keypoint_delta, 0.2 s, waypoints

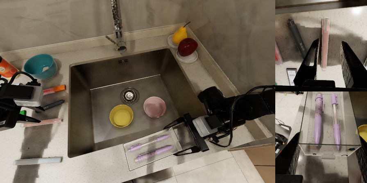R 106 402 58, -89 34 -29, -31 0 95, 70. L -291 346 119, 25 97 4, 14 1 -99, 28. Camera 429, 0 87 50, 100 0 0

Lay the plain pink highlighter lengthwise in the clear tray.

R500500499498500507503500494 L485502505502500494499501503
